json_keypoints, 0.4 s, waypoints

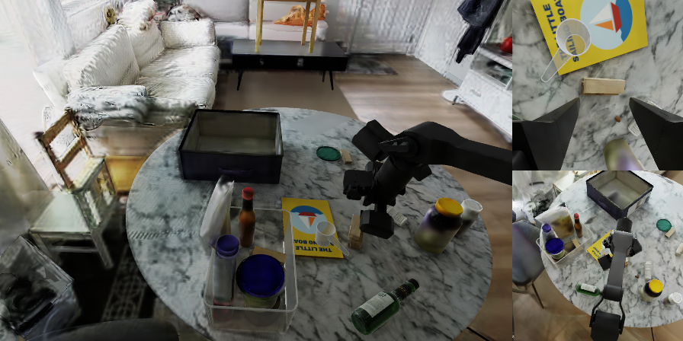R 484 -59 107, 20 -9 -98, 54 -82 19, 59. Camera 289 462 608, 59 -51 -62, -63 -77 4
{"arm": {"points": [460.1, -47.6, 223.9, 462.7, -26.5, 99.3, 505.9, -91.3, 114.5]}}

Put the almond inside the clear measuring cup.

{"arm": {"points": [453.5, -121.6, 193.5, 415.2, -124.5, 73.1, 486.0, -160.3, 77.7]}}
